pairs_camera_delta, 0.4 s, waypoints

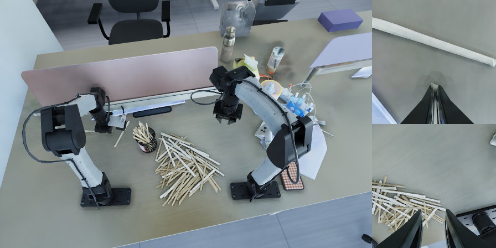R 157 -12 831, 1 52 85, 96 22 -15, 30. L -374 31 1006, 0 51 86, 1 86 -51, 7. Camera 896, -1 -52 -85

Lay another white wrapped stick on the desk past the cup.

R: position x=+0 y=+0 z=+0 rotation rx=-0.1 ry=+0.1 rz=+0.0 grip=-1 | L: position x=-3 y=+7 z=+2 rotation rx=-0.8 ry=+0.0 rz=-1.0 grip=-3
